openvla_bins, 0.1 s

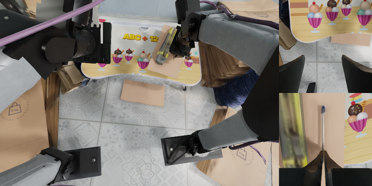R 157 -167 585, 12 -13 98, 92 39 -6, 3. L -135 -122 424, 1 -36 93, 100 8 2, 67. Camera 571, 5 -32 -95

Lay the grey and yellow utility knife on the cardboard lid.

128 128 128 128 128 128 45 128 128 128 128 128 128 199
